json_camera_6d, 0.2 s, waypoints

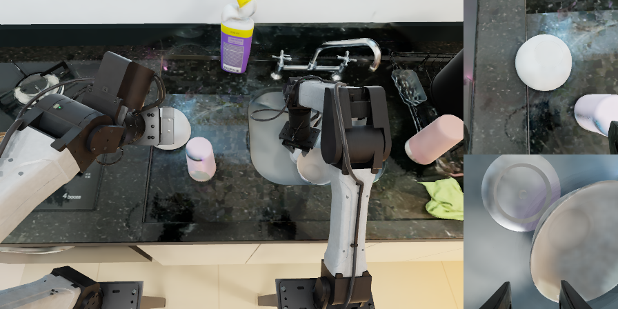R 206 -11 894, 18 56 81, 86 31 -41, 34. L -179 -63 580, -5 -16 99, 100 2 5, 98. Camera 870, 5 -45 -89
{"right": {"position": [0.206, -0.011, 0.894], "rotation": [0.482, -0.765, 0.428, 0.858, 0.312, -0.409], "gripper": 0.034}, "left": {"position": [-0.179, -0.063, 0.580], "rotation": [0.031, -0.987, -0.156, 0.998, 0.023, 0.053], "gripper": 0.098}}

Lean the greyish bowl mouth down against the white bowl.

{"right": {"position": [0.206, -0.011, 0.894], "rotation": [0.482, -0.765, 0.427, 0.858, 0.312, -0.409], "gripper": 0.034}, "left": {"position": [-0.210, -0.072, 0.569], "rotation": [0.082, -0.972, -0.221, 0.997, 0.078, 0.028], "gripper": 0.098}}
